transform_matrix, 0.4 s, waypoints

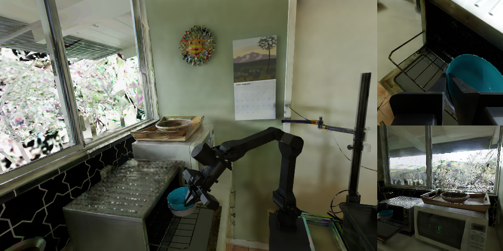R 350 244 210, 58 41 -71, 70 -69 18, 3. Camera 103 763 624, 38 -90 -22, -93 -37 -7
matrix: 0.416 0.702 0.578 0.350 0.600 -0.689 0.406 0.244 0.683 0.178 -0.708 0.210; gripper: 0.003

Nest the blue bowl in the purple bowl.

matrix: 0.415 0.706 0.574 0.353 0.602 -0.686 0.408 0.245 0.682 0.176 -0.710 0.202; gripper: 0.000
